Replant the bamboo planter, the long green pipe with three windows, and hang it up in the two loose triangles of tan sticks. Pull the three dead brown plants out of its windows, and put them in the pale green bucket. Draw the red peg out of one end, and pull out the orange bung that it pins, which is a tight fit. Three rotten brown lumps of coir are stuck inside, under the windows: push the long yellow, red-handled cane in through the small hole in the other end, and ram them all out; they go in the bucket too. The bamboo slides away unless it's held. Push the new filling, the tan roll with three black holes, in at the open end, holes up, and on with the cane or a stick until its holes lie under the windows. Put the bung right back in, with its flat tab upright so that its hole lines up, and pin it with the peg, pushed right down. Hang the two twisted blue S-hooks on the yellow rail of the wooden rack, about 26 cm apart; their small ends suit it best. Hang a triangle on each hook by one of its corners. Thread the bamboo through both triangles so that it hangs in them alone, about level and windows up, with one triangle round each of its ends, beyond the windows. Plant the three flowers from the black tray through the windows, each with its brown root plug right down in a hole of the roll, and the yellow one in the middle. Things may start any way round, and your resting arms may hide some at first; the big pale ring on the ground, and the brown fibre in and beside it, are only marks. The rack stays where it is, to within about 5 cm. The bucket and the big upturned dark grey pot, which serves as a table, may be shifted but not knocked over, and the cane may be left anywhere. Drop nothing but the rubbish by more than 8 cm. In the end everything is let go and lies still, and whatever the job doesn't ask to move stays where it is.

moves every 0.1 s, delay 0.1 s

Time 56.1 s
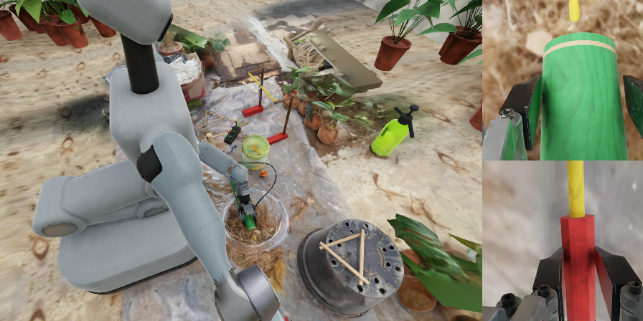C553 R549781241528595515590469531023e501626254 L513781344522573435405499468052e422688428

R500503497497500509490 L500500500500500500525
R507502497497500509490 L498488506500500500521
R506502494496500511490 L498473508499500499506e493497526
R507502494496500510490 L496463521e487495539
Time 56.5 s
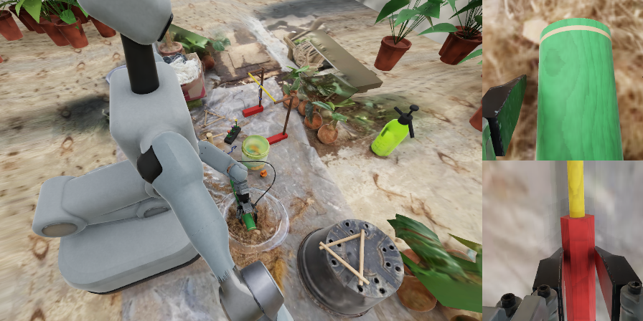C553 R547783240514598511593483532023e503628257 L511779347521574436406498467075e420688432

R508501494496500508490 L491459530501501498500
R505500495498501504522 L486470544503501500500
R505499497499501500522 L483482552504501501500
R502499497500500499519 L482492562506500501496
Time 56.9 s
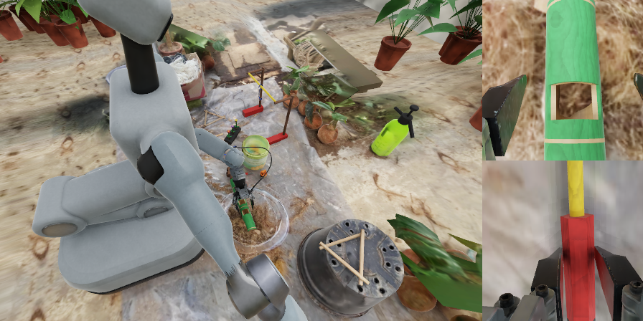C553 R549784239505600507595493532031e506631261 L506769364520577439405499468075e412684448

R500499499500500500506 L481492560506500501500
R500499498 L480492559506500501495
R501499498 L480492559506500502500
R501499498 L480493559506500502500
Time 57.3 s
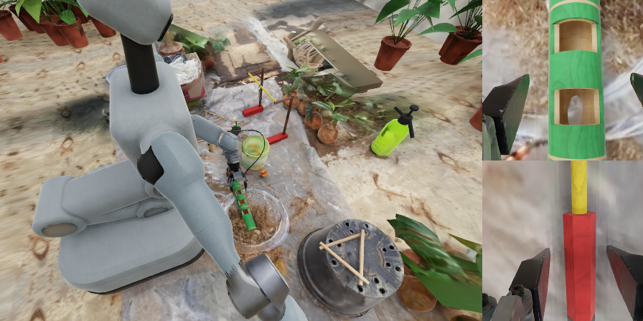C553 R548784239504600507595494532043e506631261 L496768392518584448406500467071e403677463

R501499499 L481493560506500501500
L480494560506501502495
L480495560506501502495
R501499499 L481495559506500501494e482477519
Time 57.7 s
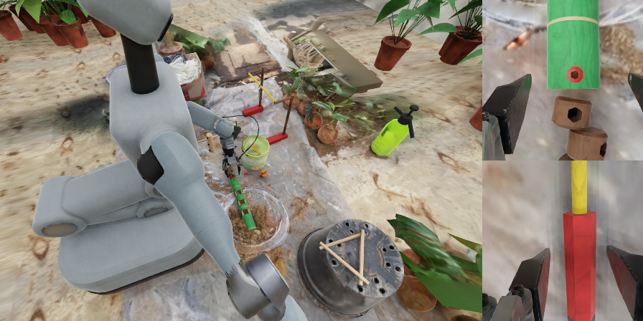C553 R548784239504600507595494532043e506631261 L487767419514589457406500467067e396667476

R501499499 L480496557505500502500e482478516
R501499498 L486496541504500501500
R501499498 L492497528503500501500
L496498508
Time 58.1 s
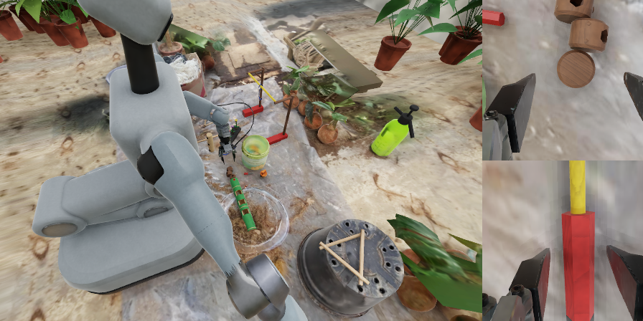C553 R549783239505600507595493532043e506631261 L480766441512593465406500467063e390659482

hold
L501499496
L501499496
L501499497
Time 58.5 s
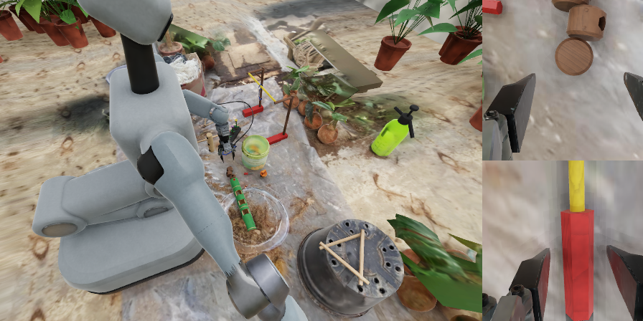C553 R549783239505600507595493532043e506631261 L479766443512593465405500467063e390658483

L501499497
L501499497
L501499497
L501499498
L501499498
L501500498
L501500498
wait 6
L501513498
L501525497502500500500
L500535495503500501494
